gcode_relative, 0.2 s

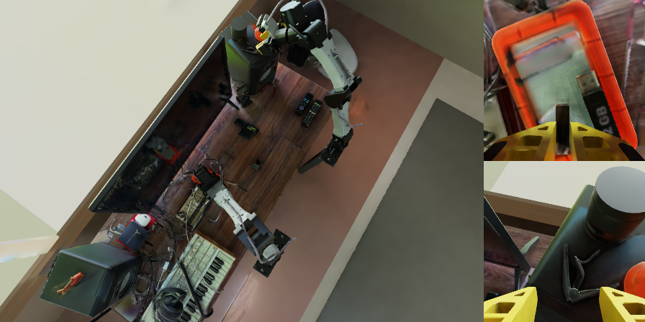R 523 -362 371, 76 18 -62, 25 -97 3, 41. L 435 198 47, 37 -8 -92, -24 -97 -1, 8. Camera 221 236 1251, 11 -17 -98, -83 -55 0

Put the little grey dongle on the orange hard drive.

T1 G91 G1 X0.0 Y0.0 Z0.0 A0.0 B0.0 C0.0 S41.7
T2 G91 G1 X-0.3 Y0.2 Z-0.6 A0.2 B0.3 C0.1 S0.0
